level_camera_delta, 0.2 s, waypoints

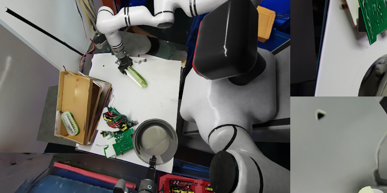R -97 721 369, 14 98 -13, 66 0 75, 40. L 39 670 -96, 21 86 47, 5 -49 87, 7. Camera 747, 0 96 28, 100 0 0

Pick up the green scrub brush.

R501492499500500500460 L500500500500500500493
